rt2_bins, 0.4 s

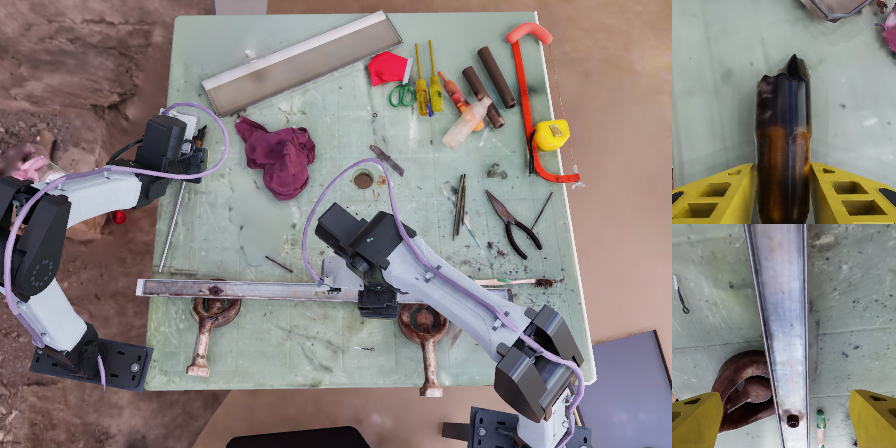R 202 -100 110, 1 -11 -99, 99 10 0, 65. L 429 321 22, 63 1 -78, -1 -100 -2, 28. Camera -15 -58 1051, 32 6 -95, 17 -98 0

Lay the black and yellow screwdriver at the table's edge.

0 128 131 130 139 128 120 76 124 127 137 132 133 125 255
